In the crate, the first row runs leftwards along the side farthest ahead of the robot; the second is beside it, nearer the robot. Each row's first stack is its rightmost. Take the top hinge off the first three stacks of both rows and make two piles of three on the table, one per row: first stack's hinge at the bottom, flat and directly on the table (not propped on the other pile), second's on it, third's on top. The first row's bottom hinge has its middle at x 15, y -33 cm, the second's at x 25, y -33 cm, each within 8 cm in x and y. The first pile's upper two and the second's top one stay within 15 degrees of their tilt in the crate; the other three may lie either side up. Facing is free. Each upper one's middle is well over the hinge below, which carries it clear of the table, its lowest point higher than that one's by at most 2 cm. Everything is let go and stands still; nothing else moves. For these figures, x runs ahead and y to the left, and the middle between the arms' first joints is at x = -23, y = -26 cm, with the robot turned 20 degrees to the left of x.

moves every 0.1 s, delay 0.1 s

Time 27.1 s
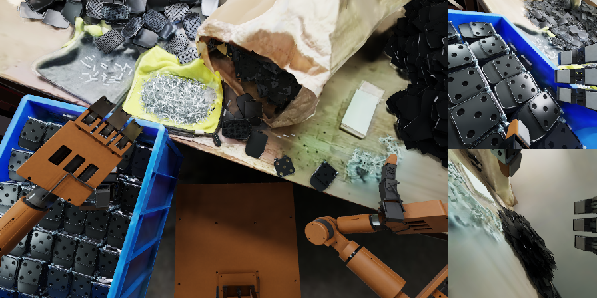C580 R623632266500538593400499500114e621628176 L424636271455589505485486598078e336552200

L498503499
L499502500
hold
hold
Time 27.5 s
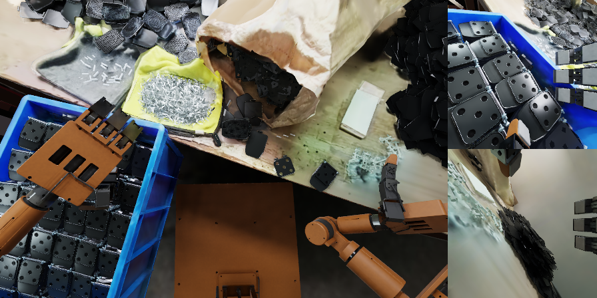C580 R623632266500538593400499500114e621628176 L424636271455589505485487598079e336552200

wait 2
L499501500499500500500
L499501500498500501500
L499501500499500501489
L499501500499499500489
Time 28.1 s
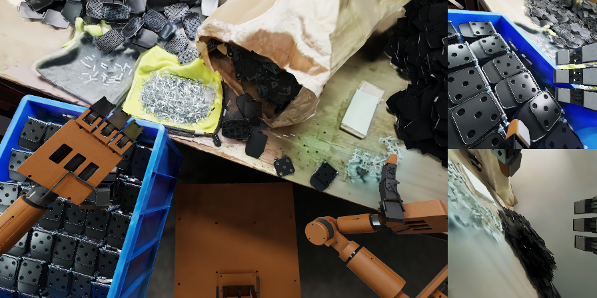C580 R623632266500538593400499500114e621628176 L424636271455589504485488598072e336551200

L499499499
L498501500
hold
hold
